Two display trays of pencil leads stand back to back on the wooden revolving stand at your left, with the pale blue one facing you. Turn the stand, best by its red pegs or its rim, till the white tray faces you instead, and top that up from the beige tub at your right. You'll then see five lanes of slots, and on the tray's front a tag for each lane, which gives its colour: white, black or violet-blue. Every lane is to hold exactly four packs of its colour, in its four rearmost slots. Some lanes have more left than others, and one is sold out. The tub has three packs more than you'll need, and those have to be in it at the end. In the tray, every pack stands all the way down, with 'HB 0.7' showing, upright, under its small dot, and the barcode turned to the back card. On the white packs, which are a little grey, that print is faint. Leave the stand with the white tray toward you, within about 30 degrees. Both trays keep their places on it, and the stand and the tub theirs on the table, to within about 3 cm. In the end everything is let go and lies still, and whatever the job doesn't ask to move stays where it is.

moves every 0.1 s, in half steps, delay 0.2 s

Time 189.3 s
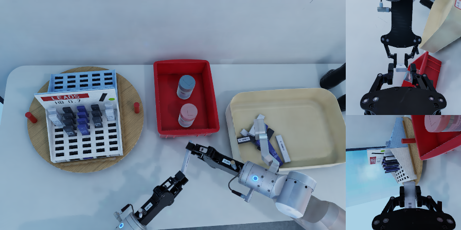C569 R528681298421538548536592486019e645665218 L524680279570483569536592486029e433633201

L502500516
L501498510
L499498506
L500500502500498500480
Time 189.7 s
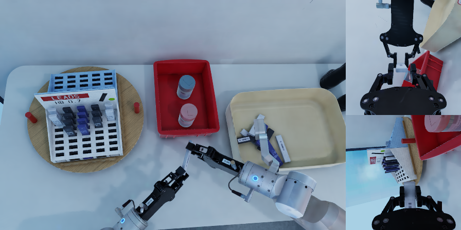C569 R528681298421538548536592486019e645665218 L525680281570483570536592486029e434634203

L500500502500498500480
L500498502500500498487
L500498500500500498491
L500498500500500500491
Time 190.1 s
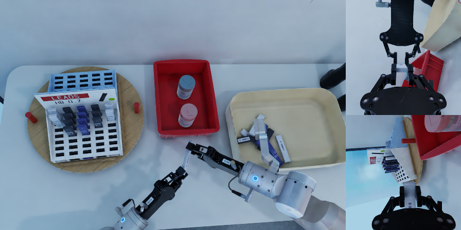C569 R529681298421538548536592486019e645665218 L525680281570483570536592486019e434634203

L500498500500500500491
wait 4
R500500500502500500514
R500500500500500500513
R500500498500500500511
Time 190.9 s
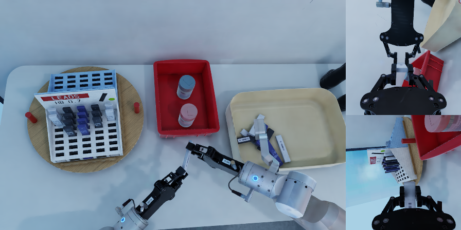C569 R528681298421538548536592487020e645665218 L525680281570483570536592486019e434634203

hold
hold
hold
hold
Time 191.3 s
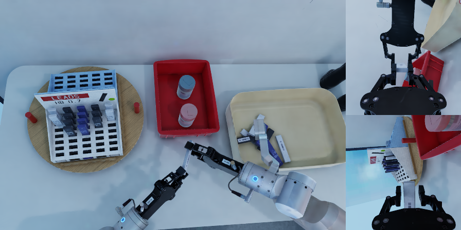C569 R529681297421538548536592487031e647664217 L524679281569483570536592487019e433633201

R524488487 L487500476498496498490
R548478472 L474498452494494497490
R539484480 L480504461494496499490
R540488487505494495500e521502472 L467500492487488492490
R550484486509486493500e528494471 L451496508478480485490
R554488503513480490500 L440494511474478483490
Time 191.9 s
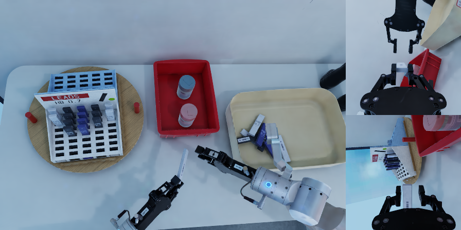C569 R536677293420538546538592489031e652662214 L520679276565484574540590484019e431631196

R545496513516474486500 L442492513474478483490
R537494525518474484500 L442490517474476483490
R535496528520474484500e499482524 L444488517474476483490
R531496526520472484500e493486525 L444488517474478483490
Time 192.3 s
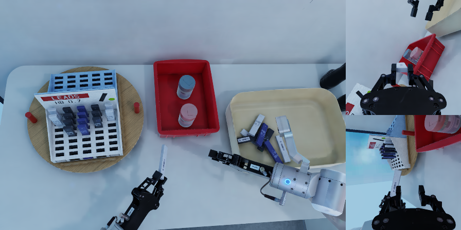C569 R545677293416542534547588509031e656658214 L506678280548495587556578474019e428627188

R531494528518474486500 L444488517476478483490
R529492528518474486500 L442486517476476485490
R529494528518472486500 L442486517476476485490
R527494525518472486500 L442484517476476483490
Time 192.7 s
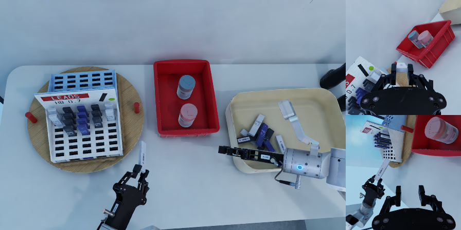C569 R551677297415547522552580531031e655654220 L495677283533508594570565470019e426622181

R529492526518472486500 L442486517476476485490
R527492523518472486500e499444542 L443486519476478485490
R527492525518474486500e503430545 L443484519476478483490
R535494528520474482500 L441484519476476483490
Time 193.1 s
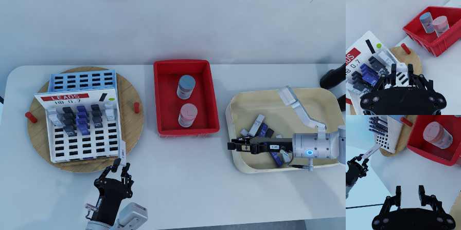C569 R556677300416553510550570551031e653647227 L483676287519523595582550472019e425618174

R533492528520472482500 L443482519478476485490
R529492526520472484500 L443482519478478485490
R527494527520472484500 L443482519476478483490
R529498526518472484500e482434534 L441482521478478485490
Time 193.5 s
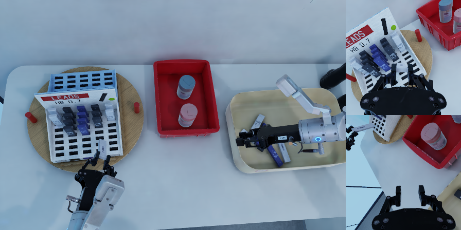C569 R562677304421561502546558568031e652636233 L473674289508538592591536477019e425617170

R525500523518472484500e478438532 L443482521480478485490
R526506521520472482500 L445484520478478485490
R522510519520472484500 L449484520477480487490
R518516516518472484500 L451482522481480488490
